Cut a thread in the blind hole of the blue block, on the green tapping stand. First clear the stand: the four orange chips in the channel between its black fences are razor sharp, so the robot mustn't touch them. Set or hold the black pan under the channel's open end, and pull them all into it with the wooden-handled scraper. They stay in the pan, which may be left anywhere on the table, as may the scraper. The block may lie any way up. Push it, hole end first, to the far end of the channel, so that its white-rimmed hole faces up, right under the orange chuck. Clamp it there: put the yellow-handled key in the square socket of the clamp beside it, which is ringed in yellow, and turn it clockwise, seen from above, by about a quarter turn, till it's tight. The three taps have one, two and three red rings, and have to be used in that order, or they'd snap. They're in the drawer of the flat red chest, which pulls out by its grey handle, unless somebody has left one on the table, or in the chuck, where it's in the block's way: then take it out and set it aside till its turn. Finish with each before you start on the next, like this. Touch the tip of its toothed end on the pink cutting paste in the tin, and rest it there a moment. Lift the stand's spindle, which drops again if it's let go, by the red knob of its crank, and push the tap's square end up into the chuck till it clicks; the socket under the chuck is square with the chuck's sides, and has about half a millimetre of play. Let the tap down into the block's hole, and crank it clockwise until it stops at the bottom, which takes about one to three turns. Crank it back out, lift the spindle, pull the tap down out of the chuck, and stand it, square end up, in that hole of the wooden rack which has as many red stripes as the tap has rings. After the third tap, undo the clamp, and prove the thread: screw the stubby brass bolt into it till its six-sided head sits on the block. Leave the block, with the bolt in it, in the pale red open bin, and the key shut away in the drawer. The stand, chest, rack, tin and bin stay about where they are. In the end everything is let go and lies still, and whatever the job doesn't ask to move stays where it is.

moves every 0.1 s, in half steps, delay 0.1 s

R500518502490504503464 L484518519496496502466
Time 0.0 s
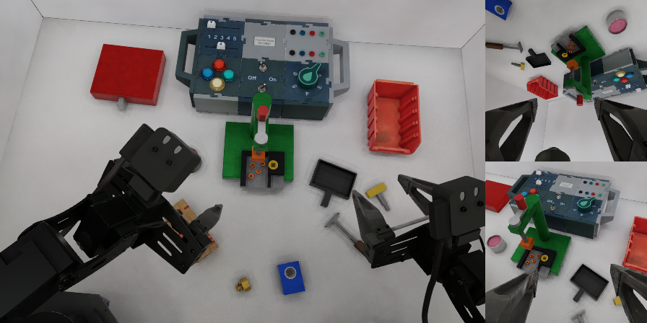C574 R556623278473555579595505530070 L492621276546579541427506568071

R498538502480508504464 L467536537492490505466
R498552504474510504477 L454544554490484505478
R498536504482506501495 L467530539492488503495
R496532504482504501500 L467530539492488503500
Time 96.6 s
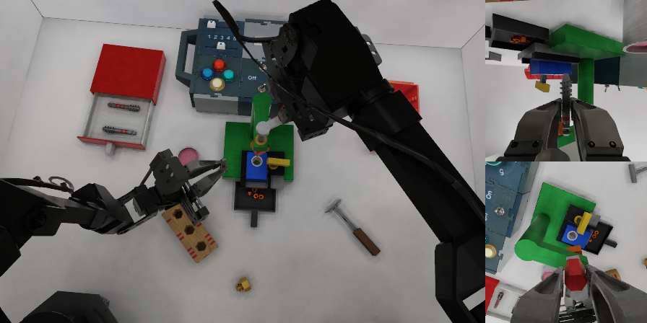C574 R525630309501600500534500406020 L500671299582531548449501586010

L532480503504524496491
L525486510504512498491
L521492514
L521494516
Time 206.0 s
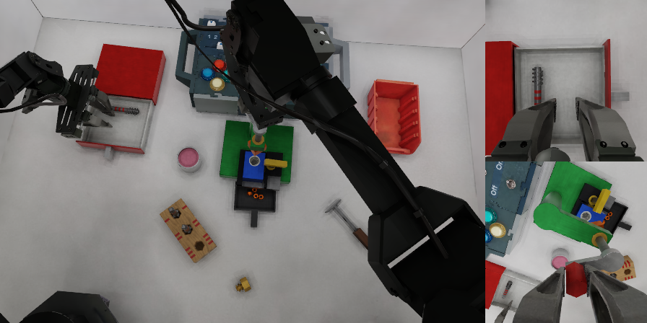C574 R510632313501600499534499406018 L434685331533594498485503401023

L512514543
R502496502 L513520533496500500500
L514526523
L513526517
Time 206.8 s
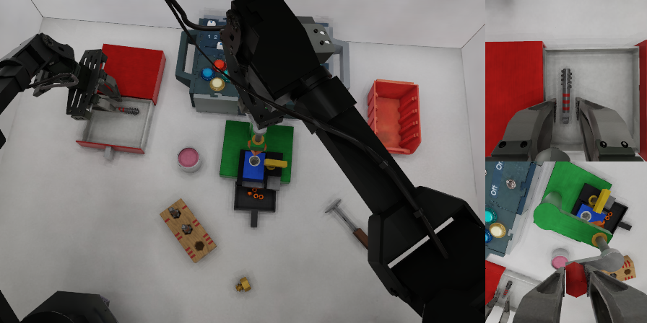C574 R510632313501600499534499406018 L436688340533594497486502401023

L512530497
L510528495
L508522497
L508516497
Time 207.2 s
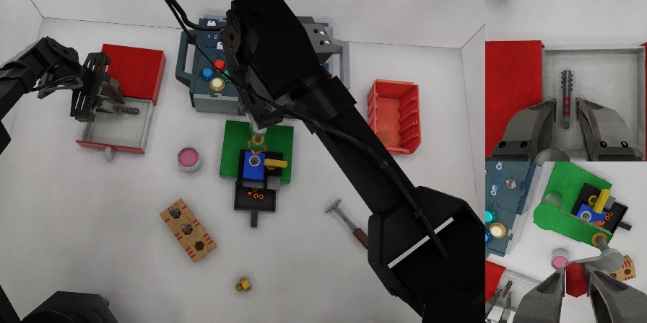C574 R510632313501600499534499406018 L437690340533594497486502401023

L508514497
L508514495
L506514496
L506514496
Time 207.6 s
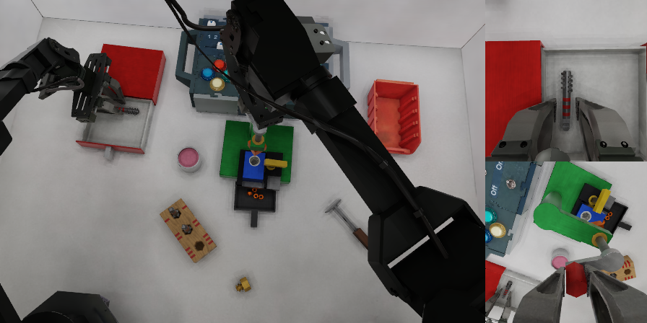C574 R510632313501600499534499406018 L437691340533594496486501401023

L502508498
hold
hold
hold
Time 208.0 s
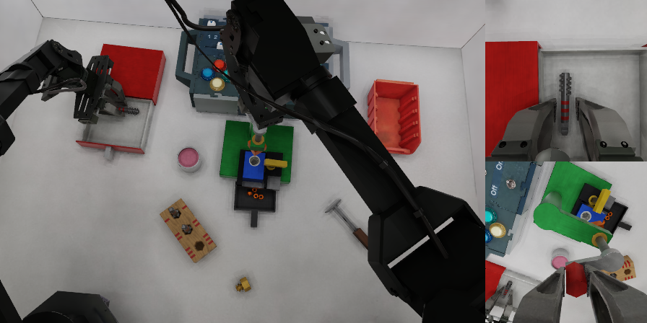C574 R510632313501600499534499406018 L438692340533594496485500401023

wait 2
R502498502
hold
L500500502500500500477
L500500500500500500477
L500498498500500500490
L500500498500500500491
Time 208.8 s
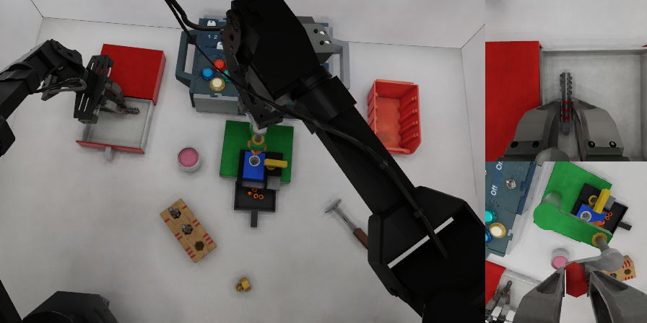C574 R510632313501600499534499406018 L438692340533594496486501401010

L502500498500500500491
L500500498500500500491
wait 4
L503468492500502502491
L505438486502502502491
L509434489513514511491
L510446495522522520491
L514464495526530524491
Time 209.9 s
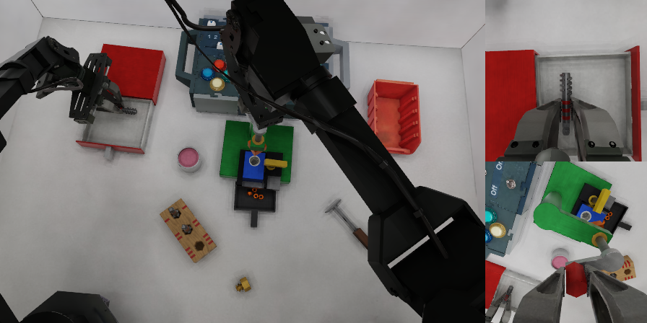C574 R510632313501600499534499406018 L438686337529596497481503402010

L518470495528532524491
L518472495528534524491
L514472495528534524491
L513472493526536522491
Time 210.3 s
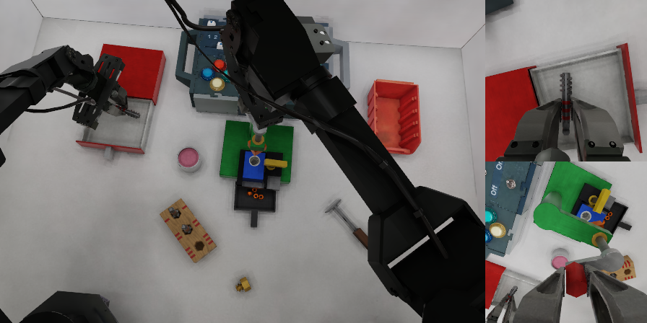C574 R510632313501600499534499406018 L441683335516598507462513408010

L516472495526536522491
L514474495526536520491
L515474493528536520491
L515476493528538518491
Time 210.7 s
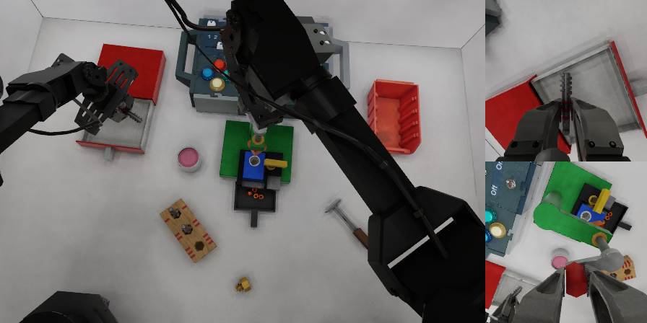C574 R510632313501600499534499406018 L444680333507598518442519421010

L516474495528538518491
L516476495526538518491
L520476494526538518491
L520476494527540516491
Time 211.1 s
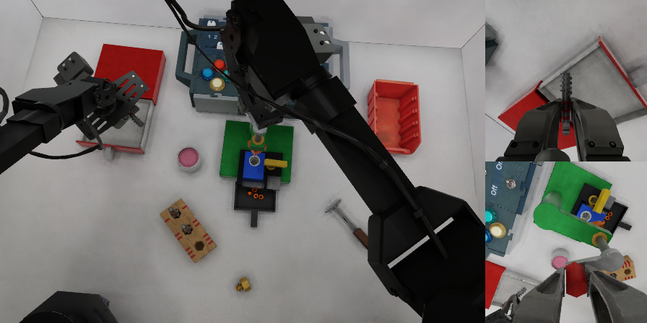C574 R510632313501600499534499406018 L447678331502595531424522439010

L520476494527540514491
R504500502 L518478495527538514491
R502498502 L519480490525540514491
L523478490525542514491
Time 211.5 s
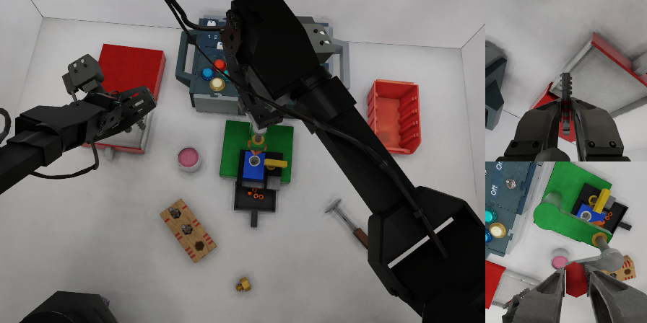C574 R510632313501600499534499406018 L450675329503590544411522461010

L525480490527542512491
L525482490527542510491
L525484488525544510491
R504498502 L525486488525542510491
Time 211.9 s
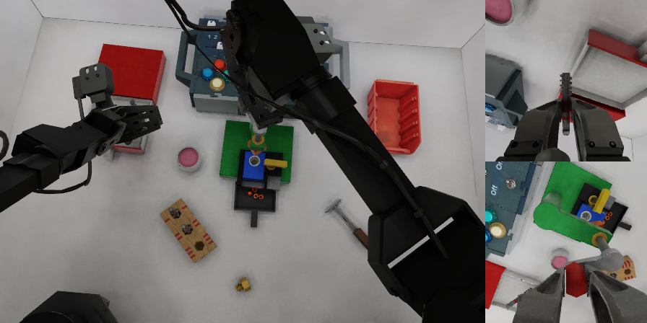C574 R510632313501600499534499406018 L453673327510583555403519488010

R502496502 L525486488525540508491
L525486488525540506491
R502498502 L523488484525538506491
L527490484524540504491
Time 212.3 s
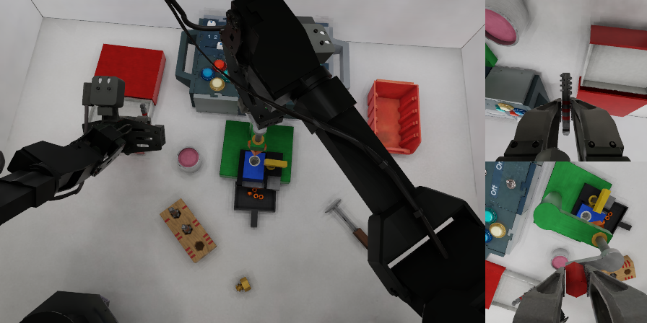C574 R510632313501600499534499406018 L458671324521575562402515515010

L523492484522540504491
R502496502 L523494484522540502491
L523496482520540500491
L526500480520540496491
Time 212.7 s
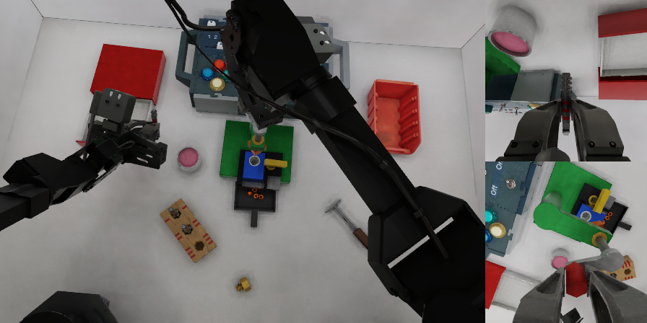C574 R510632313501600499534499406018 L464669321535567565409509540010

L524506478518542497491
L524512476518540495491
L526514474517540493491
L528514474517540489491
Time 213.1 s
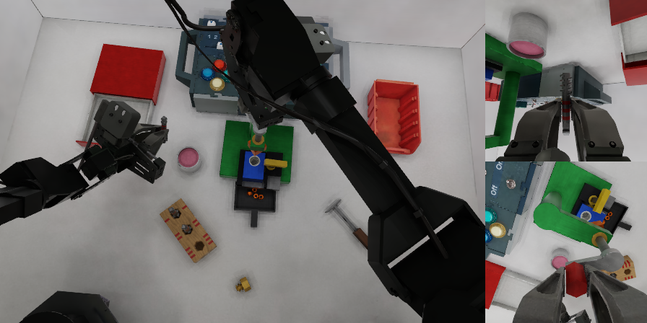C574 R510632313501600499534499406018 L470668317556556561425503566010

L528514472515540485491
L526514472515538483491
L524510478514536481491
L523508482516536479491
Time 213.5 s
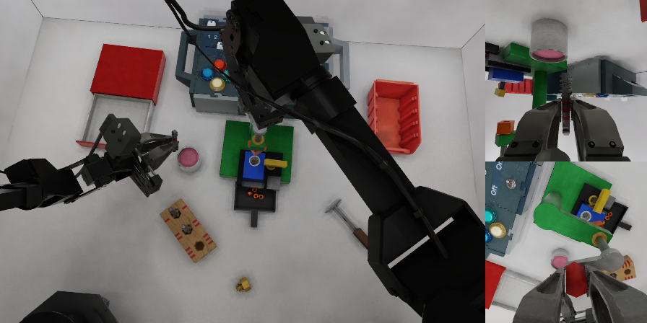C574 R510632313501600499534499406018 L474670312572547551441503580010

L521508484516536477491
L517516489514528479491
L513524491511520483491
L508520495505512490491
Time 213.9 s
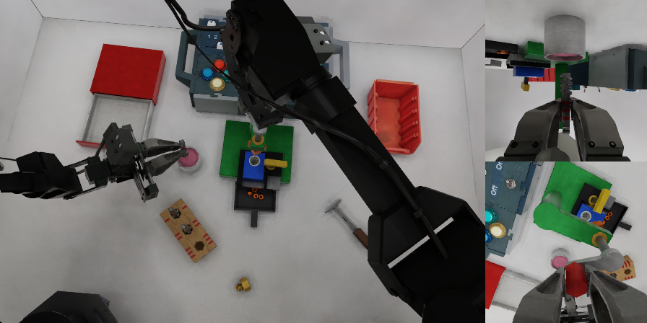C574 R510632313501600499534499406018 L479671308586533539458501591010

L500520500502506494491
L496520502
L494522504
L494524504
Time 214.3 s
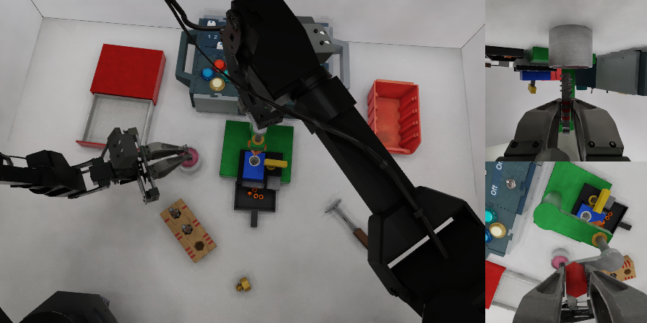C574 R510632313501600499534499406018 L480674307589530535463501593010

L497522506
L496520504
L496514504
L494510504
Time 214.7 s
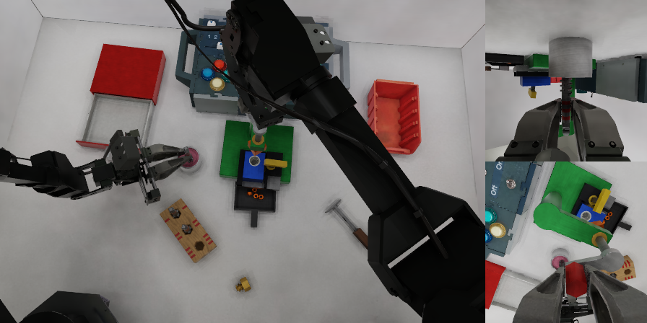C574 R510632313501600499534499406018 L480677307589530535463501593010

L496506504
L496506504
R502496502 L496504504
L496504504
L494504504
L494504504
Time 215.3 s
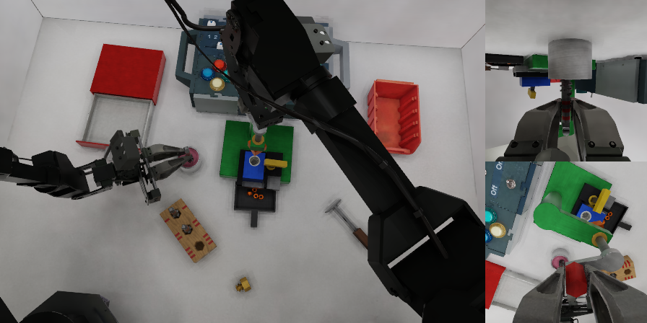C574 R510632313501600499534499406018 L480677308589529535463501593010

L496504502
L496504500
L496504500
L496504500
L496504500
L496502500
L496504502
L496504500
L496504500
R502498504
L498504498
L498504500
L496504500
hold
L496502502
L498504500
hold
hold
L498504498
L496504500
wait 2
L498502500
R517500507 L502474498
R533500511 L506444498
R549500508 L527432490
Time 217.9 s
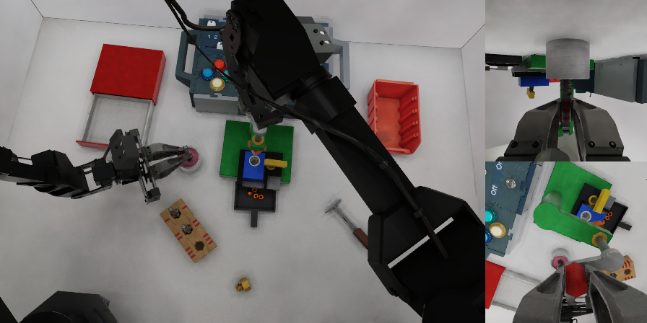C574 R510632314501600499535499406018 L479676308589529536462501593010

R562494503 L549434480
R560490493 L572452468
R551486482 L585460463500506496491
R540488479 L581468465500506496491
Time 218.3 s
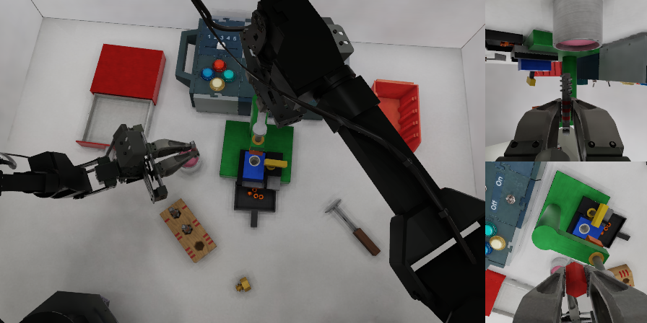C574 R519633314500600500534500406018 L488668306588530537461501592010

R534488473 L578482470
R528490470 L570494474
R524490470 L560500477
R518492472 L552504478
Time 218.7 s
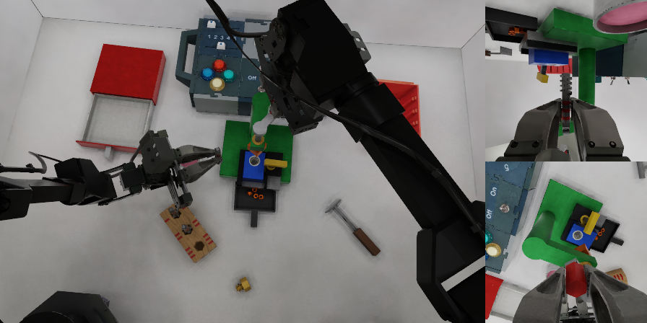C574 R523633312500600500533500406018 L498667303589529536462501593010

R514492479 L535504481
R509494483 L529502490
R507496487 L530502496
R505494488 L532498497
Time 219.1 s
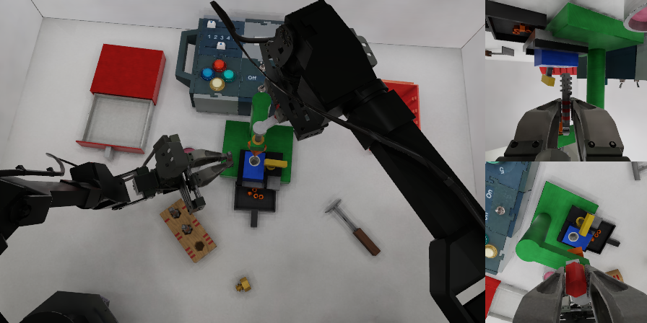C574 R524633310500600500533500406018 L502668302588529536462502592010

R507494489 L532498497
R505494488 L530498498
R505494492 L528496498
R503498494 L528496498
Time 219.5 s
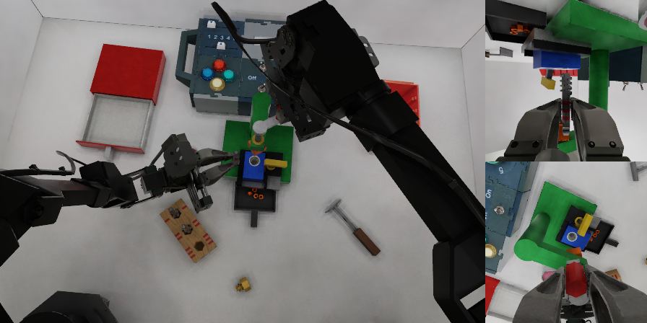C574 R524632309500600500534500406018 L506669302588529536462501592010

R502500494 L526494498
L520496496
L516492495
L513492493
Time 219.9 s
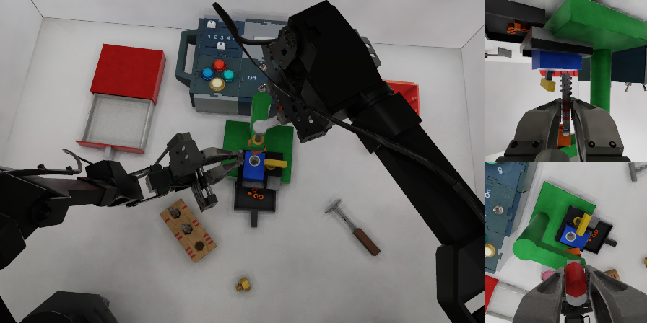C574 R525631309500600500534500406018 L508669303588530536462501592010

L513492493
L513492493
L512492495
L508494497
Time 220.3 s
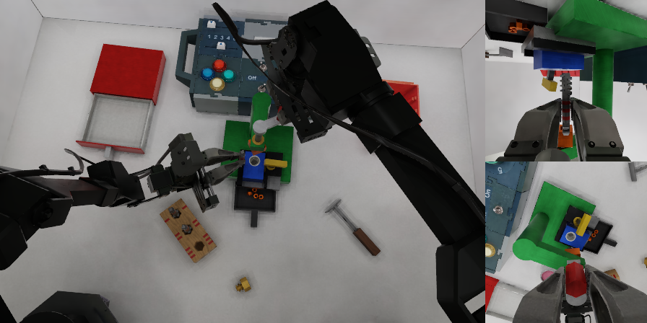C574 R525631309500600500534500406018 L509669302589529535463501593010

L502494500
L502494498
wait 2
L506500503
L514504505
L519504508
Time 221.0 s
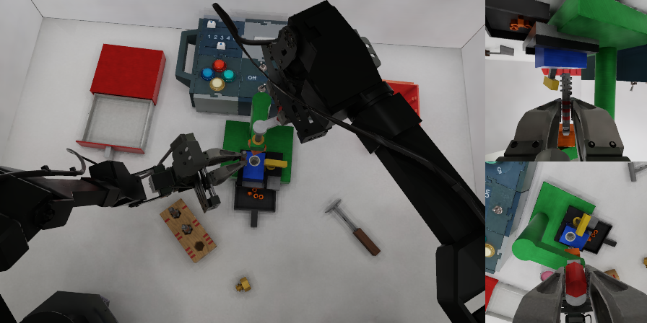C574 R525632309500600500534500406018 L510669302589528535463501593010

L519508507
L517508507
L516508505
L516508505498500500491
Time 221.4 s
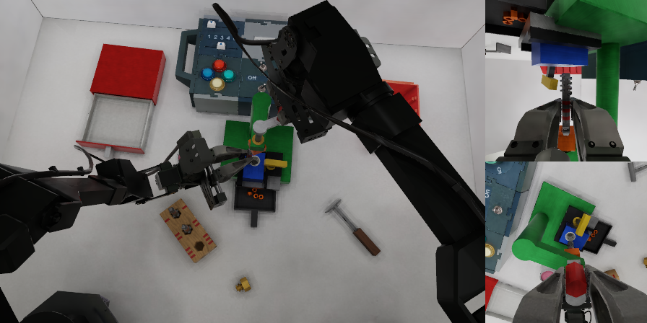C574 R525632309500600500534500406018 L513668304589528535463501593010

L517508507
L512508505
L506508503
L502510502
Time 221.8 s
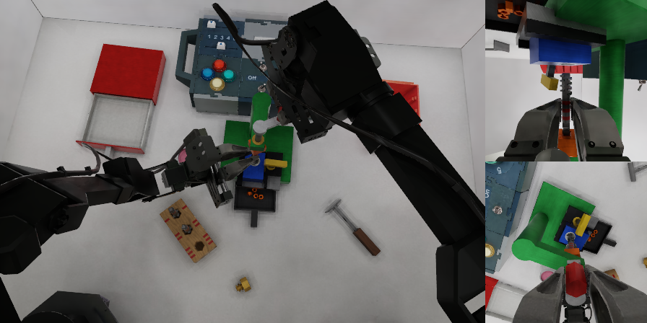C574 R525632309500600500534500406018 L515668304590527535464501593010

L498510502
L498510500
L500510500
L498508500
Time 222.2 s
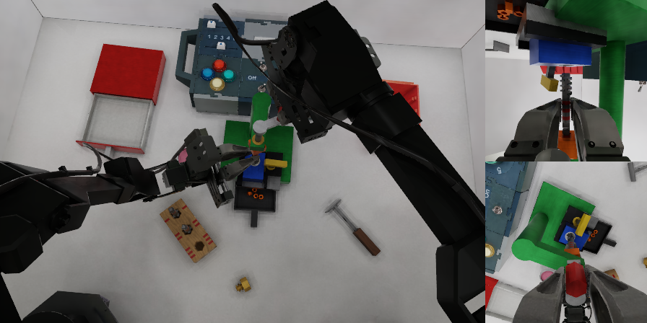C574 R525632309500600500534500406018 L515669305590528535463501593010

L500504500
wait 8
L500500500502500498491
R498504502
R498506500
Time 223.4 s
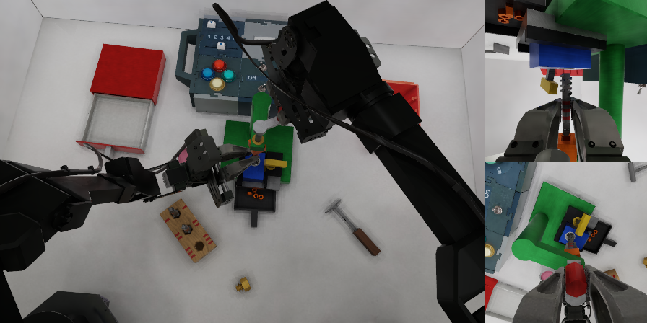C574 R525632309500600500534500406018 L515669305589528535463502593010

R500508500
R500514500
R500518500
R500520502
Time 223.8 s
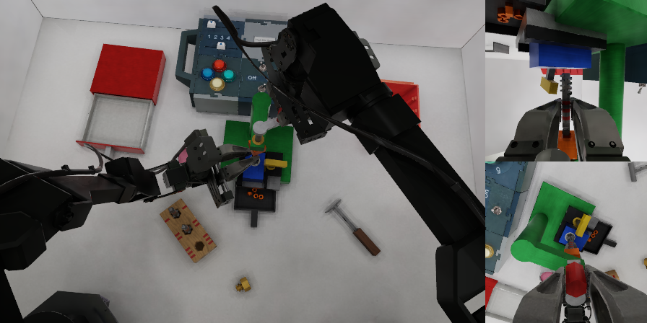C574 R525633309500600500534500406018 L516669305590527535463501593010

R500526500
R500528502 L500498500
R500528502 L500494502
R500528502 L500490502
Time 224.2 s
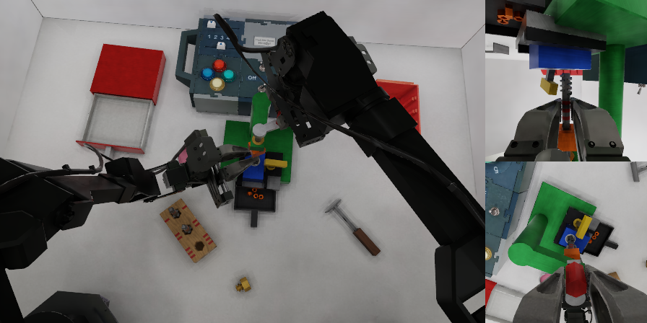C574 R525635309500600500534500406018 L515670305590527535463501593010

R498522504 L500492502
R497516508 L500492500
R500512500 L500492500
R503508492 L500492500
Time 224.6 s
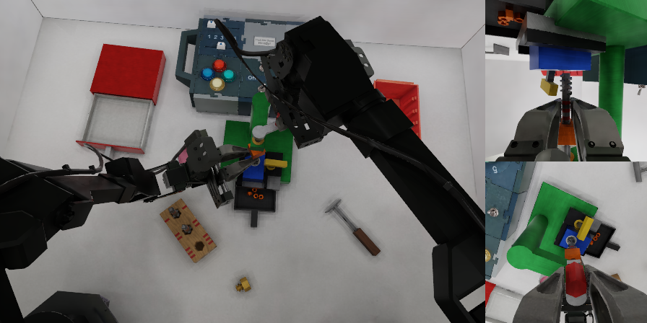C574 R525637309500600500534500406018 L515670305589528535463501593010

R503510492 L500490500
R502510498 L500490500
R498508502 L502490500
R498502502 L500490500
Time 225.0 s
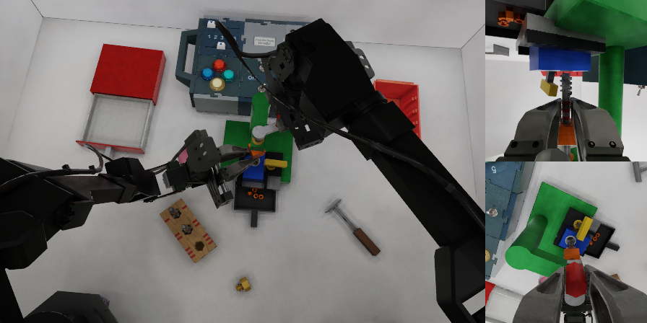C574 R525637308500600501534501406018 L515670305589528535463501593010

R500498502 L502490500
R500492504 L502492500
R498490502 L500496500
hold
L500506500
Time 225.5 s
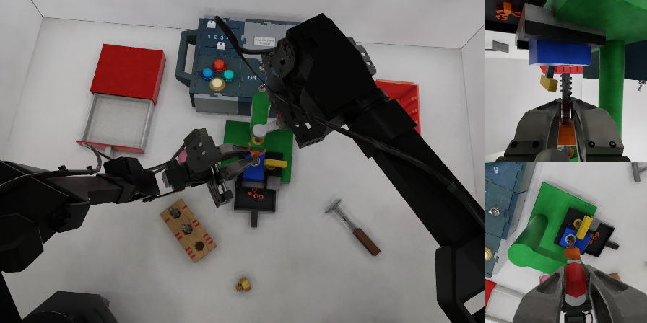C574 R525636309500600501534500406018 L515668305590527535463501593010

L500506500
R500504504 L500504500
L500506500
L500506500
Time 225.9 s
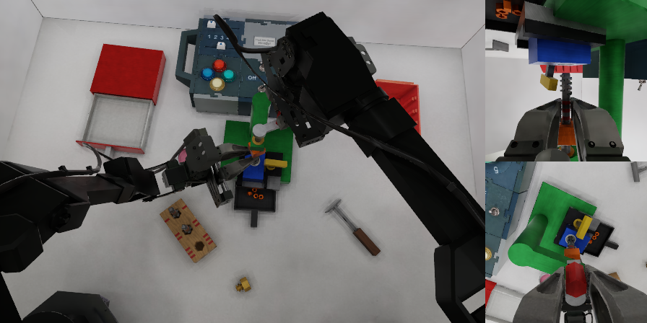C574 R525635309500600500534500406018 L515668305590527535464501593010

L500506500
L500504500
L500504500
L500504500
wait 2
L500504502500500500518
L500506500500500500518
L500506502500500500515
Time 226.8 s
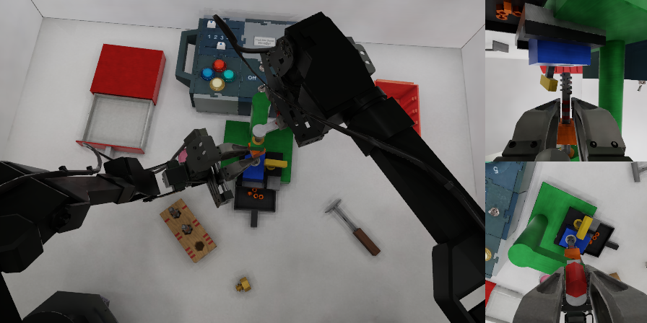C574 R525636309501600500534500406018 L515668305590527535463501593018

L500508498
L471510486
R500496500 L444512475
R502496500 L448510478
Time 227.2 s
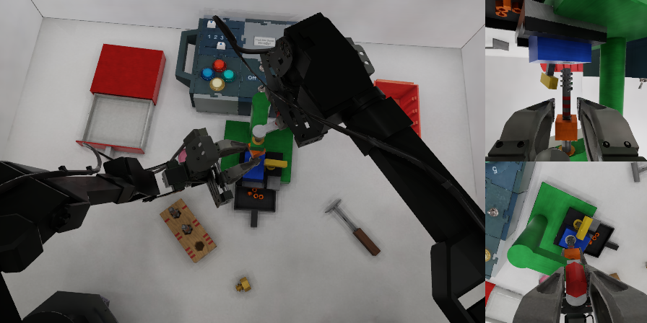C574 R525636309501600500534499406018 L514668304590526535464501593026

R502496500 L444504482
R500496498 L448502476
L448504474
L459502483
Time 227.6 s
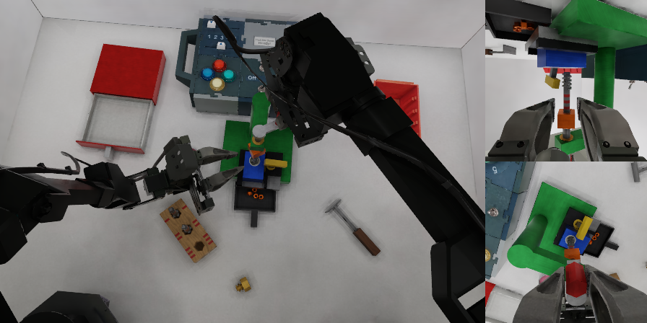C574 R525636309501600500534499406018 L506669301590526535464501593026

R502504500 L477504486
R502512500 L489502489
R500520498 L493502493
R500522498 L494502495
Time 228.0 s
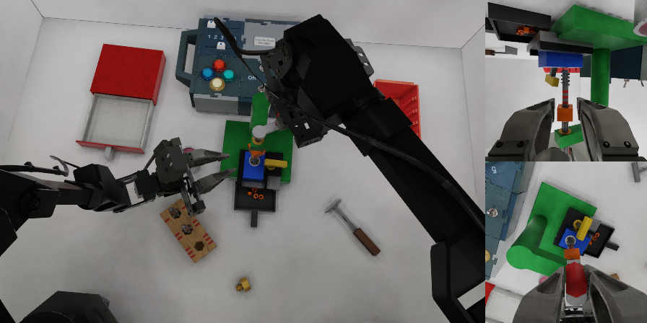C574 R525637309501600500534499406018 L503669300590526535464501593026

R502522500 L491506493
R500522502 L492504495
R500522502 L494504495
R500524500 L496502498
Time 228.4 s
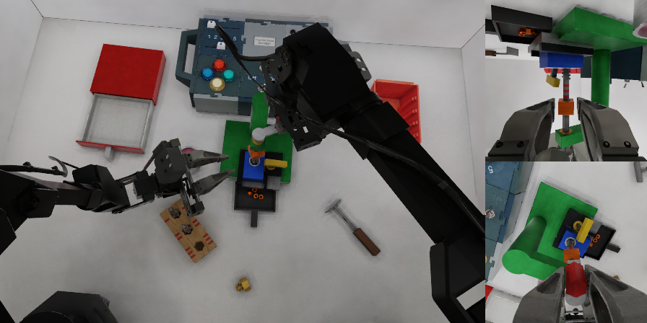C574 R525640309501600500534500406018 L502669300590527535464501593026

R500520500
R500520500
R502520498
R502520498
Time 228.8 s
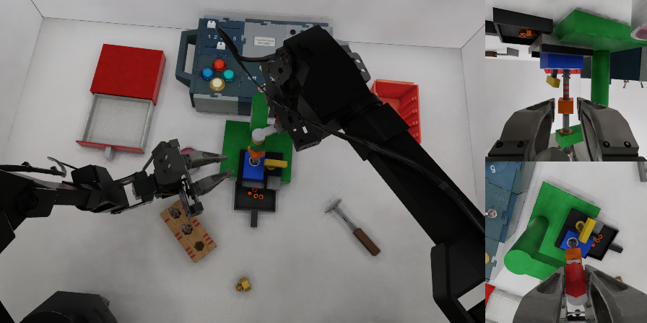C574 R524640309500600501534501406018 L502669299590527535464501593026

R502520496
R502520498
R502518498
R502518498
R502520496
R489514469
R475510442
R471506440
